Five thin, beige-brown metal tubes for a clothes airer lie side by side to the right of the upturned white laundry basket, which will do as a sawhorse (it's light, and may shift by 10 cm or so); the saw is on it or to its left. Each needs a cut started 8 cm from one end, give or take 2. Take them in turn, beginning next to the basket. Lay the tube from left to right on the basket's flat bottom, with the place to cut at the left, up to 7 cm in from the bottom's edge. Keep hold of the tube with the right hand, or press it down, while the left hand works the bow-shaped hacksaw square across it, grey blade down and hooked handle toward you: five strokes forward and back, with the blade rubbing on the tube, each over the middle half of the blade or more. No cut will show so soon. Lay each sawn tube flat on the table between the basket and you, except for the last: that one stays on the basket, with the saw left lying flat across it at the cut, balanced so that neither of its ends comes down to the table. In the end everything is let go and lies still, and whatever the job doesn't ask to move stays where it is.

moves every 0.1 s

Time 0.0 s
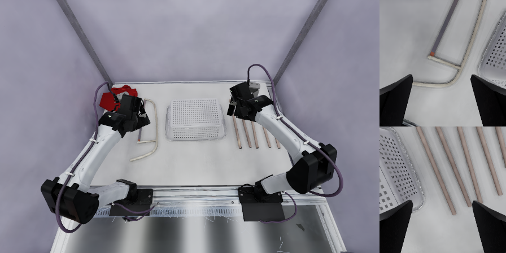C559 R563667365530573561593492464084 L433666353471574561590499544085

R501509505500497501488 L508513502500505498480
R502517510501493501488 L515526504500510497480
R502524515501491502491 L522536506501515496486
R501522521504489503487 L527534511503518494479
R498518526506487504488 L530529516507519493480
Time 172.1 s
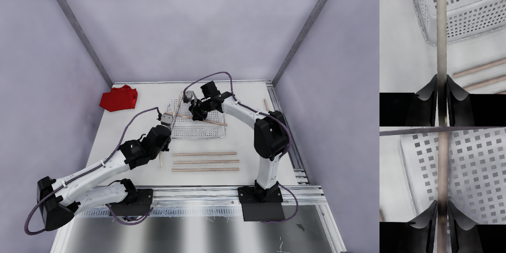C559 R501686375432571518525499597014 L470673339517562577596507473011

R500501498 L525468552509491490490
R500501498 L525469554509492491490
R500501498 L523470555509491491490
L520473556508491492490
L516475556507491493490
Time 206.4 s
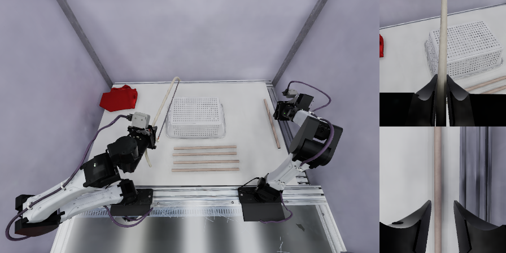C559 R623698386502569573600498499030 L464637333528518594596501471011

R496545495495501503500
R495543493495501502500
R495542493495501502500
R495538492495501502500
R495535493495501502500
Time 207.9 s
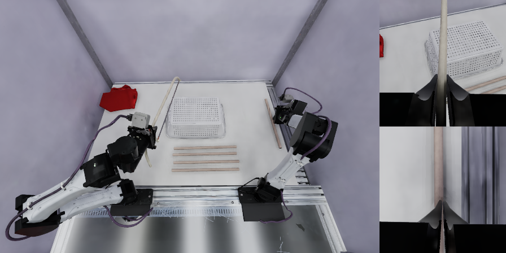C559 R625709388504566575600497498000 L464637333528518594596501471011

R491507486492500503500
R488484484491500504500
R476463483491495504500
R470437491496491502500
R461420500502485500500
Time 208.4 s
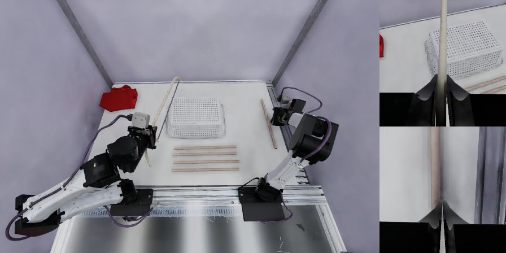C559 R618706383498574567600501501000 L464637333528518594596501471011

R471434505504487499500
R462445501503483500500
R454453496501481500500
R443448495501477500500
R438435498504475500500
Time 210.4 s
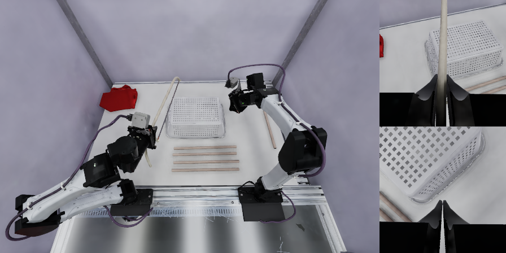C559 R550674380451574547570501571000 L464637333528518594596501471011

R451486498503483502500
R451484499503483503500
R450483498504483503500
R449482497504483503500
R449483497503483503500
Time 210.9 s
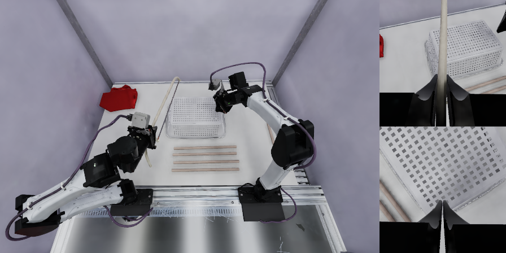C559 R530674379443574535554501584000 L464637333528518594596501471011

R449483497503483503500
R450484497503483503500
R451485495502482503500
R452490494502482503500
R453496494502482503500
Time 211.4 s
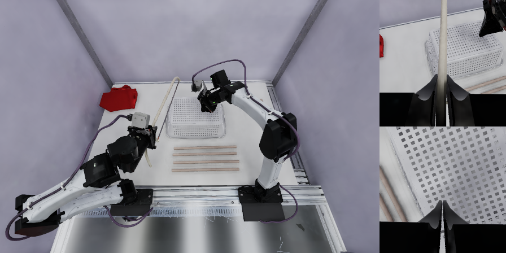C559 R511675378437574524537501593000 L464637333528518594596501471011

R456500493502483503500
R469496495502488503500
R480499497502492504500
R489500499503495504500
R491503501503496505500
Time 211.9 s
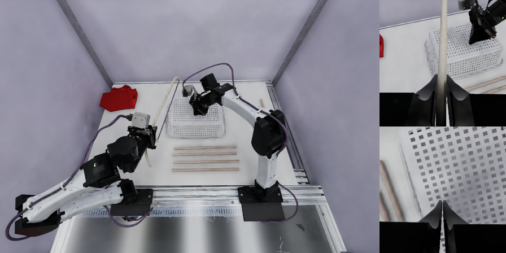C559 R503681377436575517528502596000 L464637333528518594596501472011

R491508501503496504500
R491507500503496504500
R490502501503496504500
R492499500503496504500
R493498499503497504500
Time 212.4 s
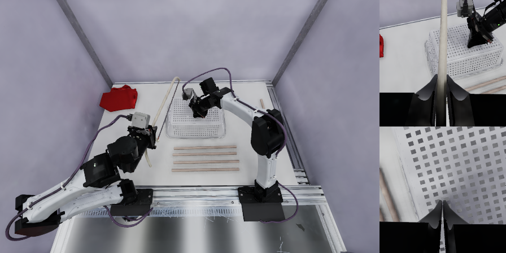C559 R502686377435574517528502596000 L464637333528518594596501471011

R496499497503497504500
R497499496503497504500
R499501493501497503500
R500502492500497502500
R500501492499497501500
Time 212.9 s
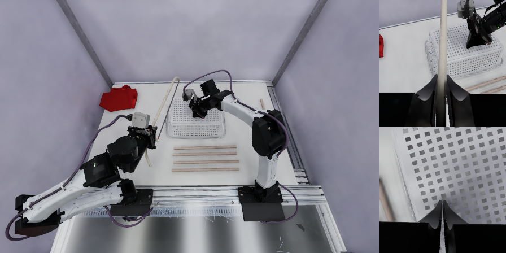C559 R501686378433571519527499596000 L464637333528518594596501472011

R501502492498497500500
R502502492498498500500
R502502492498498500500
R502502492498498500500
R502502492498498499500
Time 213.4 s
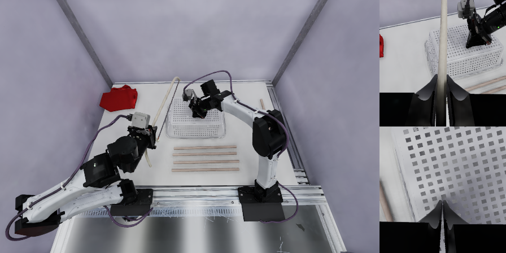C559 R501686378432571520526498596000 L464637333528518594596501471011

R502502492498498499500
R502502492497498499500
R502502492497499499500
R502502493497500499500
R502502494497500499500
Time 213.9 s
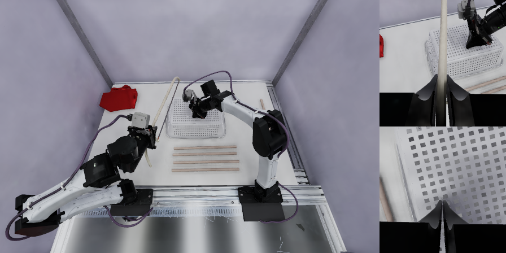C559 R501686377431570519525498597000 L464637333528518594596501472011

R502501495
R502501497
R502501498
hold
hold
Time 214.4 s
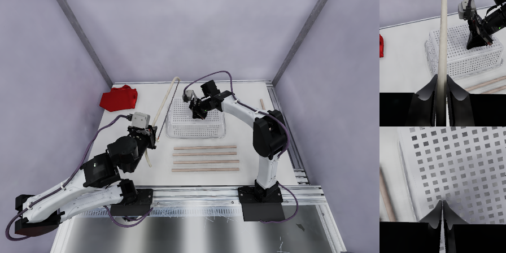C559 R501686376431571517524500597000 L464637333528518594596501472011

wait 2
R508479501
R515458501
R531445504500507500514
R540433512505513502507
R530438519511512505507
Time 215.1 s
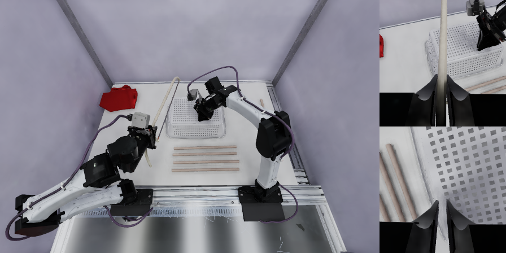C559 R511681370438577511530510595007 L464637333528518594596501472011

R530444524514514506500
R529456526514515506500
R535467526513517505500
R543473527512519504500
R545474530513519503500
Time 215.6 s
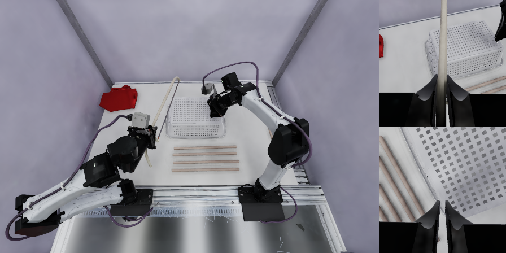C559 R526675370441578522546510588006 L464637333528518594596501472011

R543472531515519504500
R542473531516518503507
R543473532516518503507
R543472534517518503505
R544472535518519502500
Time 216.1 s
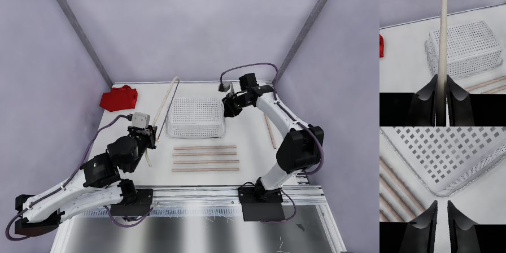C559 R544674371448579533564511576012 L464637333528518594596501472011

R545473534518519502500
R546472535518518501500
R547474536518518500507
R548477535518518500507
R549480534517518499505
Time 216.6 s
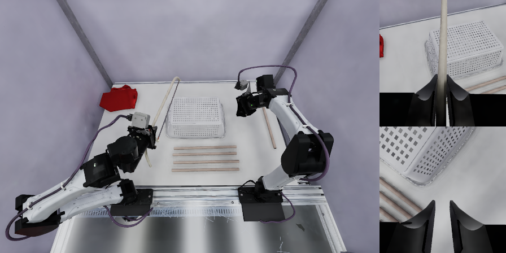C559 R562675373457579543579510560019 L464637333528518594596501472011

R549483533517518499500
R550484535518518498500
R550486534518518497500
R550488535518519496507
R550489536519519496507
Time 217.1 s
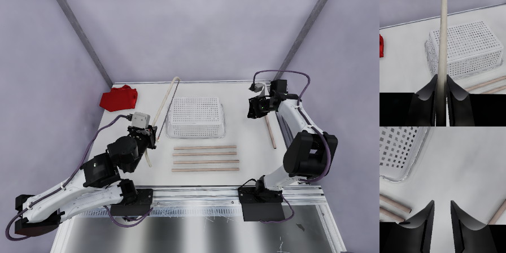C559 R578681374468580550590510542023 L464637333528518594596501472011

R551491536519519495505
R552493536519519495500
R554493537518519494500
R554495538518519494500
R555498538517519494500
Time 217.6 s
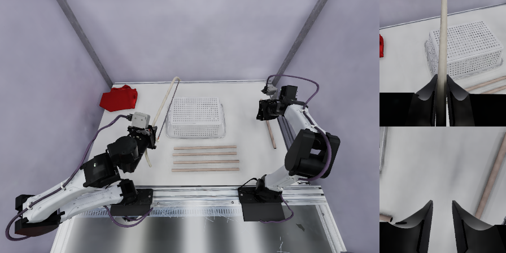C559 R592686375479579557597508524025 L464637333528518594596501472011

R556503536515519494500
R554502535515518494500
R545495534515514493500
R539493533516511493500
R534493533515508493500
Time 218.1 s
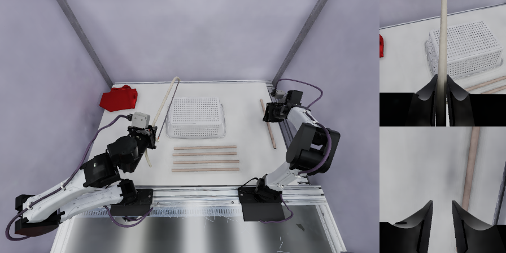C559 R605695377491580560600507507025 L464637333528518594596501472011

R533495532515507493500
R531495530514506493500
R529493529514505493500
R527489529514505493500
R527488529514504493500
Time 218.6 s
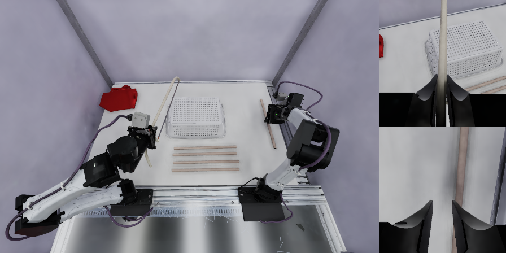C559 R609699377493580560600507503025 L464637333528518594596501472011

R526488528514504493500
R526489527514504493500
R524488527514504493500
R522486527514503493500
R521484527514503493500
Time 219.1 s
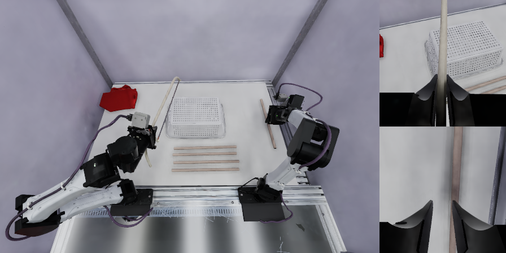C559 R611702378494579561600506502026 L464637333528518594596501472011

R520483527513503493500
R520483527513503493500
R520483526513503493500
R520482526513503493500
R519482525513502493500
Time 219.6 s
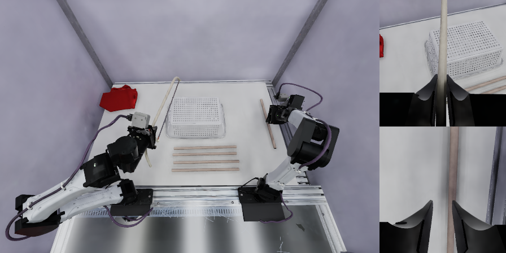C559 R612702379496578562600505501026 L464637333528518594596501472011

R516483523512502494500
R512484521510501495500
R508486517508500496500
R505489513506500497500
R504490510505500498500
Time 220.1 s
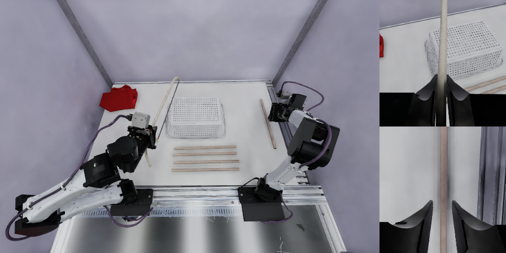C559 R615699383500573568600501499026 L464637333528518594596501472011

R502493507503500499500
R500496504
R499498501
R498501499
R498502498
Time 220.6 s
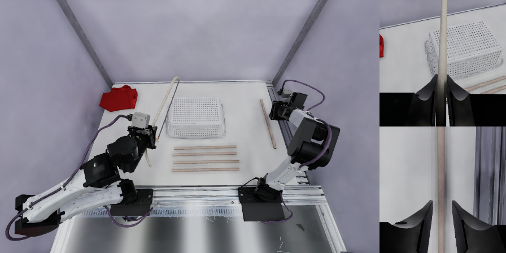C559 R616697385501571570600500499026 L464637333528518594596501472011

R498502498
R498502498
R498502498
R499502498
R499502498
R499502498
R498502498
R498516499499500500514
R498531499499500500514
R499537499499500500510
R500539497
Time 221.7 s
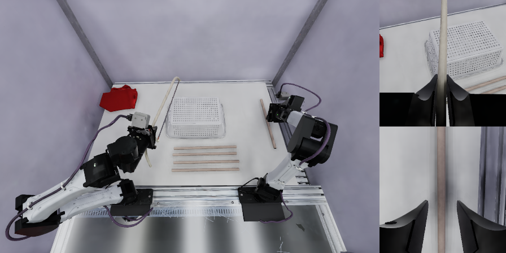C559 R616705384500573568600501499039 L464637332528518594596501472011

R501528498
R502517502503500498500
R501513502503500498500
R501513501503500499500
R500515499502500499494
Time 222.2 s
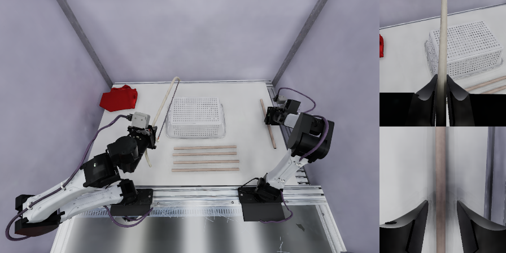C559 R616711385500572569600501499039 L464637332528518594596501472011

R500516497501501499494
R499515498501500499487
R499515497501500500491
R499515495499500500468
R498515492498500500474
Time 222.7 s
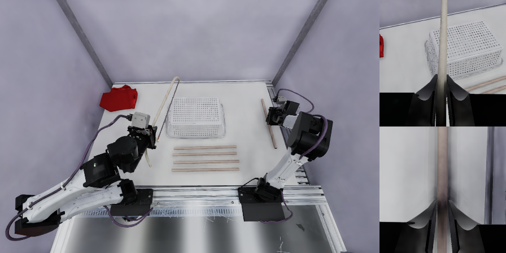C559 R617712387501570572600500499014 L464637332528518594596501472011

R497515491497500500485
R497515490496500501487
R497515490497500501487
R497515490497500501487
R495492490496500501490
R493470490496500501490
